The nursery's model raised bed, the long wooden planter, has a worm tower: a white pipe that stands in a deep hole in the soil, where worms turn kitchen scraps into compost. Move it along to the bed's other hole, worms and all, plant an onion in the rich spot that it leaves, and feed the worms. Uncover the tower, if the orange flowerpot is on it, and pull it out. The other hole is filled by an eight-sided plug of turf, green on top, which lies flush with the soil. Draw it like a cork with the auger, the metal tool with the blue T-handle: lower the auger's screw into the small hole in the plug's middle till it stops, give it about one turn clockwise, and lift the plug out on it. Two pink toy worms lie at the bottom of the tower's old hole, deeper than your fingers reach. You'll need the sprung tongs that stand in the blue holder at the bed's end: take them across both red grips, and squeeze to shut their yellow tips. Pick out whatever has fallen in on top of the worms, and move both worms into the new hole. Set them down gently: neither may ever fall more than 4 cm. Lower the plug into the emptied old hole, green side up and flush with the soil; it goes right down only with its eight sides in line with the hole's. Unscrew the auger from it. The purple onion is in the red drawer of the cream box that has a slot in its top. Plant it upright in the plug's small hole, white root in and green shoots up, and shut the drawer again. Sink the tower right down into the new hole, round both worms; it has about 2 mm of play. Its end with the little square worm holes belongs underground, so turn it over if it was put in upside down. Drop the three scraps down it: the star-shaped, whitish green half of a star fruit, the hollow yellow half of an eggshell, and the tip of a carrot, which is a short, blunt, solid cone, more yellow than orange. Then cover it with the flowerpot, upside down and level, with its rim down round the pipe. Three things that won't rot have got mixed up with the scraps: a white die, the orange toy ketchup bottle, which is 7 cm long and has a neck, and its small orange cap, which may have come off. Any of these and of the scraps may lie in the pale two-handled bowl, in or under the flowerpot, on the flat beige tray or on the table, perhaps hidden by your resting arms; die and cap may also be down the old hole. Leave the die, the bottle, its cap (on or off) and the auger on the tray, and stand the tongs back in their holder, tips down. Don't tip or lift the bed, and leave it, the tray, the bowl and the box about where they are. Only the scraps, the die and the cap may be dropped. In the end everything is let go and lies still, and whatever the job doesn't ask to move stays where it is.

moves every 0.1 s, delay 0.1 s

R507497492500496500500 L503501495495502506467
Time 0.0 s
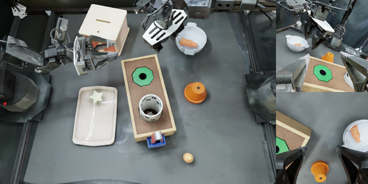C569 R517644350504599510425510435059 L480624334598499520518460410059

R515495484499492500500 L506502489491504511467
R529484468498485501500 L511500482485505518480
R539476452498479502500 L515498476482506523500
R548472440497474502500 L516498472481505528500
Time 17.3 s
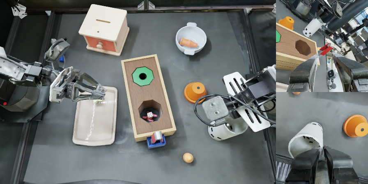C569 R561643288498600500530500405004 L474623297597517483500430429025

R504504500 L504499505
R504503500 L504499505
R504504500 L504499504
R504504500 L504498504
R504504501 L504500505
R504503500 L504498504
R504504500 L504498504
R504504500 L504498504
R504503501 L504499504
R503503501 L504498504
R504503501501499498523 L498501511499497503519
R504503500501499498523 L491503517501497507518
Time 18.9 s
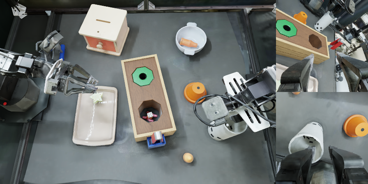C569 R561643288499600500530500405026 L466626305594533489515434426043

R502471500 L489506521500493510500
R501459500 L495503516499495506500
R501463500 L493503517499494507500
R502471500 L489505521499492509500
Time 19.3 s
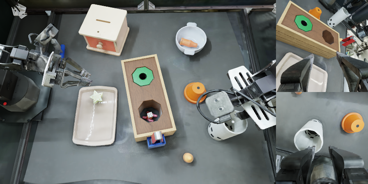C569 R561634289500600501530501405026 L461628311589545495527439425043

R501483500 L477509534499487517500
R501491500 L468512544499483523500
R501497500 L457516555496477529500
R501498500 L451519559495474533500
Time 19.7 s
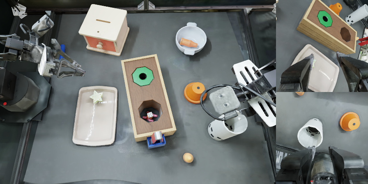C569 R561629289500600501530501405026 L451632323577563507549448430043

R501498500 L448519560491470533500
R501497500 L448520558488469533500
R501498500 L448520556483468531500
R501498500 L449519555481467529500
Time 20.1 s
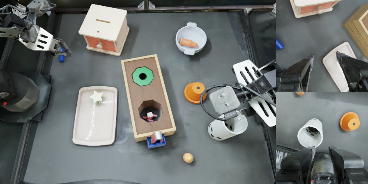C569 R561629289500600501530501405026 L433640343541589521585471457043

R501498500 L454517550480469524500
L459516545480472520500
L470512534484479513500
R500498500 L479508525489485508500
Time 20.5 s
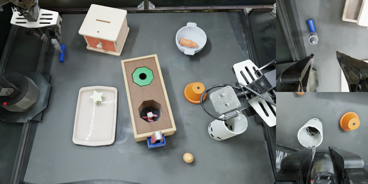C569 R561628289500600501530501405026 L417646360507599508600494493043

L490504513494491503500
L496503507497495501500
L499502504498497500500
L500501504499497499500
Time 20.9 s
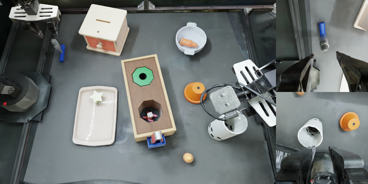C569 R561628289500600501530501405026 L413647364500600502600499501043

L500501503499497499500
L500501504499497499500
L500501504499497499500
L500501504499497499500
L500501504499496499500
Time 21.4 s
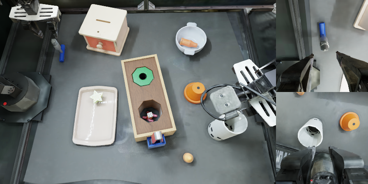C569 R561628289500600501531501405026 L413647364500600502600500501043

L500501503499496499500
L500501504499497499500
L500501504499497499500
L500501504499497499500
L503507502499495499500
L505514500499493499500
L505523499499493499500
L504529498498494500500
L502532498498495500500
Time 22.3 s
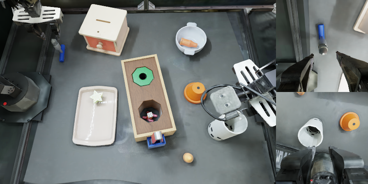C569 R561628289500600501531501405026 L414651364501600502600499505043

L500533499498496500500
L499530499498497500500
L499526499499497499500
L498517499498497500500
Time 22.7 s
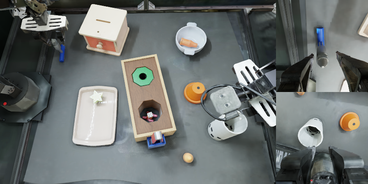C569 R561628289500600501531501405026 L415660364501600502600499505043

L498509499498497500500
L498506499498496500500
L498504499498496500500
L498504499498497500500
L498504499498497500500
L498504499498496500500
L498504499498496500500
L498504499498496500500
L498505498498497500500
L498504499499497500500
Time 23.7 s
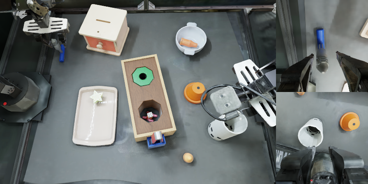C569 R561628289500600501531501405026 L415662364501600502600499505043

L498504499499497500500
L498504499498497500500
L498503500499497499500
L499503499499497499500
L498503499499497500500
L498502499499497500500
L499502499
L499502499
L499502499
L498502499
L498502499
L498502499
R494498503497504506516 L498502499499498500463
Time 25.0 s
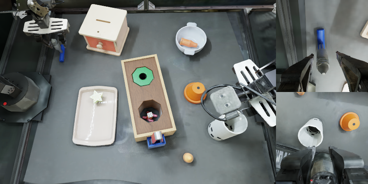C569 R561628289500600501531501405026 L415663364501600502600499506043

R489495506495508512516 L498502499499498500463
R478491513491515523509 L498502499499498500476
R470488518488521530500 L499502499499497500483
R464486522486524535500 L499502499499497500483
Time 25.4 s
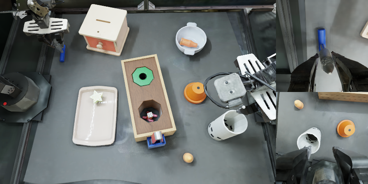C569 R556625291481598495521499402042 L414663364501600502600499506023

R462485523485525537500 L499502499499498500483
R461485522485523538500 L499502500
R461484523485521539500 L499502499
R460484524485518540500 L499491499
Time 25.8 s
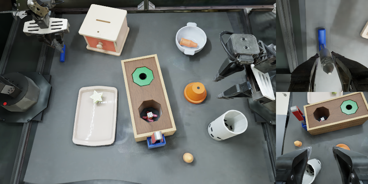C569 R543619299436577491496485401042 L414663364501600502600499507023

R461483524484517540500 L498480499
R467486521485514535500 L507463496503504496490
R472489518487511530500 L516451494508509492490
R481495514492507520500 L533450483515519485490
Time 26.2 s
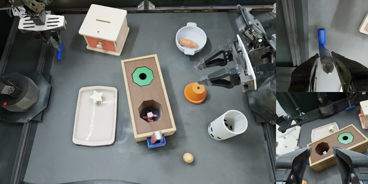C569 R531612306407537496490465407042 L414655362502600502600498504023

R488499510494503513500 L546455473520527479490
R488500510495502513500 L554459466522531475490
R484498512497502516500 L555461463521531472490
R484498511496502517500 L555461461520530470490
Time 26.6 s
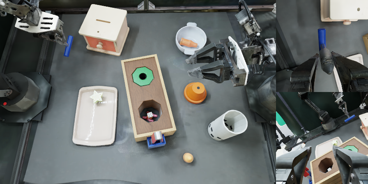C569 R525609310401517499493455411042 L430639353531593521592476469023

R485498510494502517500 L556460461519529469490
R492500507496501510500 L559459459517528467490
R497504504497501504500 L560458458516527466490
R500506503 L563460460514522466490
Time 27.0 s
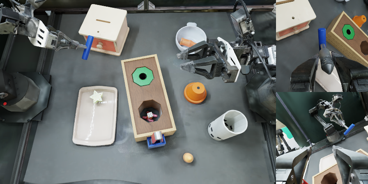C569 R521606312400499500500451413042 L449624338571568521561457433023

R501506501 L566462462512519466490
R501506501 L562472467508515471490
R501507501 L556479474506510475490
R501506500 L541489485503505483490
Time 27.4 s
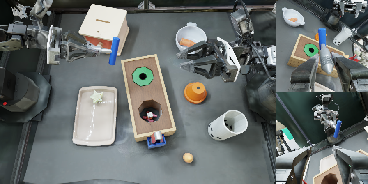C569 R521606313400498501500450413042 L471611324594533508525451417023

R501506501 L528493490503503489490
R501506500 L527496492502503491490
R501506500 L532496491502503490490
R501506501 L546493487502504485490
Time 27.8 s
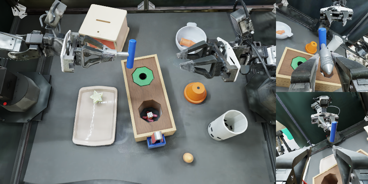C569 R521606313400498501500450414042 L481610320598520504514451414023

R501507501 L557490484502504481490
R501507501 L550490487501503484490
R501505500 L538491490500503487490
R501506500 L522491496500501492490
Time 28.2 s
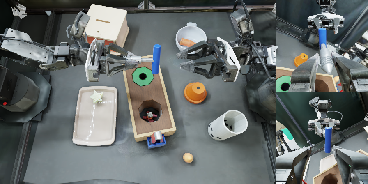C569 R521606313400498501500450414042 L497610314600504500501451413023

R501506500 L511492499500500495490
R501506501 L505493501500500497490
R501506501 L503492501
R501506501 L503493501
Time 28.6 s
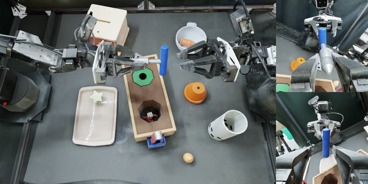C569 R521606313400498501500450414042 L501610313600500499499451413023

R501506500 L503492501
R501506500 L503493501
R501505500 L503492502
R501506501 L503493503
R501505501 L503493502
R501506501 L503493501
R501506500 L503492501
R501506500 L503492502
R492508502501499499500 L503492502
R484509504501497500500 L503491501499499497490
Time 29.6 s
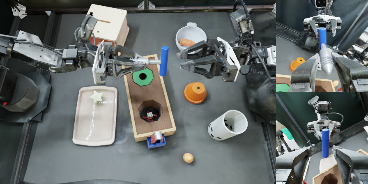C569 R520607313400499500500450413042 L501610313600500498498451413023

R476506504 L503492501
R472502504 L502493501
R473500501 L503493501
R476500499 L503492501
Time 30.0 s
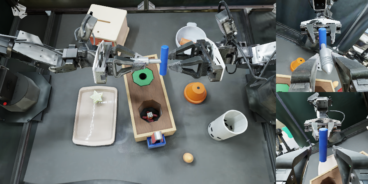C569 R512609314400499498502451413042 L501609314600500499499450413023

R485499499 L503492501
R493499497 L502494501
R498499498 L503492501
R498499498 L503492501
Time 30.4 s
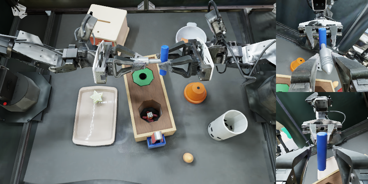C569 R508609314400499499502450413042 L501609314600500499499450413023

R499499498 L503492501
R499500498 L502493501
R499498498 L502493501
R499499498 L503493501
R499499498 L503493501
R499499498 L503493500
R499499498 L502493501
R499499498 L503493501
R500498498 L503491501
R500498498 L503493501
R500500498 L503493501
R499499498 L503493501
R500499498500499501460 L503493501
R500499498501499501460 L502493500
R500500498500499501473 L502494500
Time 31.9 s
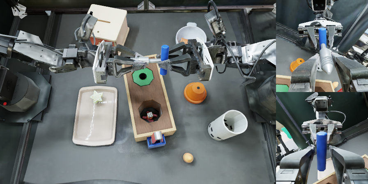C569 R508609314400499498502451413022 L501609314600499499499450413023

R500500499500500500484 L501495500
R499500500500500501484 L501495500
R500500500500500501484 L501495500
L501495500
L501495500
L501495500
L501496500
L501495500
L501496500
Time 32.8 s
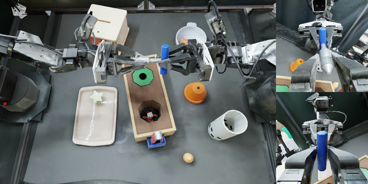C569 R508609314400498498503451413017 L501609314600499499499450413023

L501496501
L501495500
L501496500
L501496499
L501496500
L501496500
L502495500
L501496500
L501496500
L501495500
L502495500
L502495501
L501495500500500499536
L501495500500500499536
L501497500500500499528
L501498501500500499509
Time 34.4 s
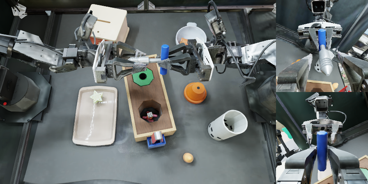C569 R508609314400498498503451413017 L501608314600498499498451413053

L500498500
L500499501
hold
hold
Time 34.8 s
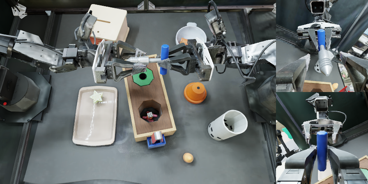C569 R508609314400498498503451413017 L501608314600498499498451413058

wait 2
L490499500
L480499500
L464503500501500502500
L454505501503500504500
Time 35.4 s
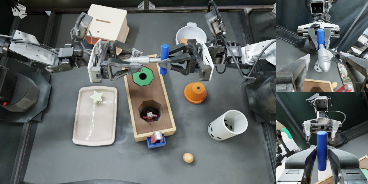C569 R508609314400498498503451413017 L497607314600497499497451413058

L455520506509500516500
L460534509516500527500
L466545514521501535500
L469548514521502538500
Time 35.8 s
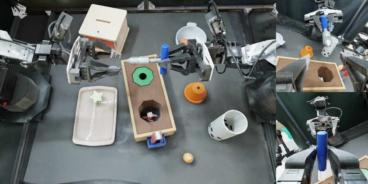C569 R508609314400498498503451413017 L483613315598517499505463407058

R498498501500501493490 L474544515520503537500
R496497503501502486490 L476538516519504535500
R494489506500504479490 L482528513515504526500
R493484508500506475490 L487521510510503519500
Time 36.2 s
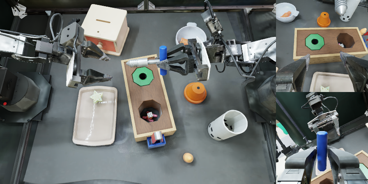C569 R507610315401511500495451413017 L475628319583556504510491401058

R494484507500506477490 L494512507505501510500
R495485507501505481490 L497506504502500505500
R496485506500504486490 L500502503
R497488505496503487490 L500501503
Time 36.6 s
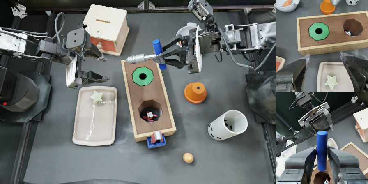C569 R505608317407537507476456414017 L472632320576565506509499400058

R494493505495504480490 L500501502
R492497508495506472490 L500502502
R492502511495507468490 L501502503
R493508512495508466490 L501502503
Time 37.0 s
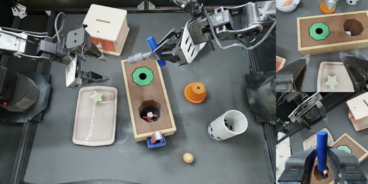C569 R503608318422562508460460417017 L472632320575565506509499400058

R493514513494508465490 L500500503
R493520513494508465490 L500500503
R494526515494508465490 L501501502
R495528514495508466490 L501501503
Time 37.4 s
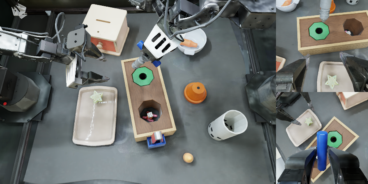C569 R500616321457590507440477424017 L472633320575565506509499400058

R496527513495508469490 L501500503
R496525513495507472490 L501499503
R498519509497505482490 L500500503
R499514509499504491490 L501500502
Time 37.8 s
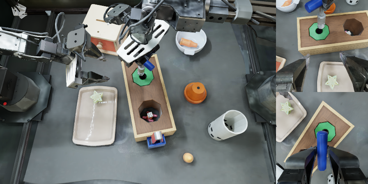C569 R497629324495600502430498429017 L472632320575565506509499400058

R500502506500503498490 L500501503
R500494506 L500502502
R500490506500503502490 L500500503
R500490505 L501500503
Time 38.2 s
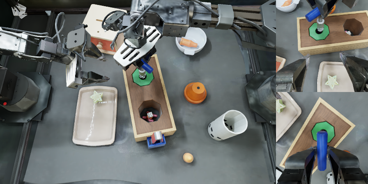C569 R497634324501600501429501430017 L472632320575565506509499400058

R501490506 L500501503
R501490507 L500501503
R501490506 L500501502
R501490506 L500501502
R501490506 L500501503
R501490506 L500501503
R501490505 L501500503
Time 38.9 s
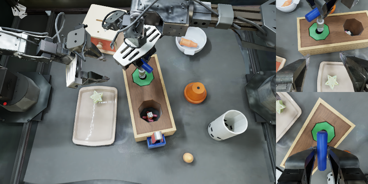C569 R497634324501600501428501430017 L472632320575565506509499400058

R501490504 L500502503
R501490504 L500502502
R501490503 L500502503
R501490504 L501500503
R501490504 L501500502
R501490503 L500501502
R501490503 L501500502
R501490503 L500501503
R501490503 L500501502
R501493504 L500501502
R502495506 L501500503
R502494506 L500501503
R502494505 L500501503
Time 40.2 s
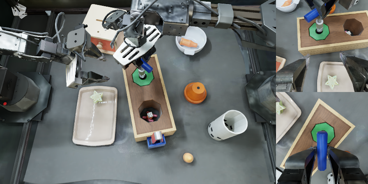C569 R497634325500600501428501431017 L472632320575565506509499400058

R502494504 L500501502
R502497503 L500501502
R502499503 L500501503
R502500503 L500501502
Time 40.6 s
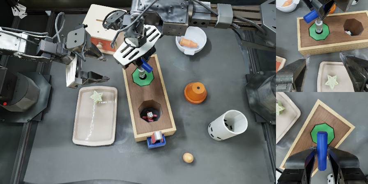C569 R497635325500600501428501431017 L472632320575565506509499400058

R502499503 L500501503
R503499502 L500501503
R502498503 L500501502
R502497503 L500500503
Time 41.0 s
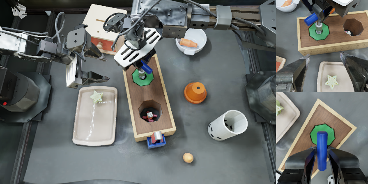C569 R497637325500600501428501431017 L472632320575565506509499400058

R502497503 L500501502
R501498503 L500501503
R501498502 L500501503
R501497503 L501500502
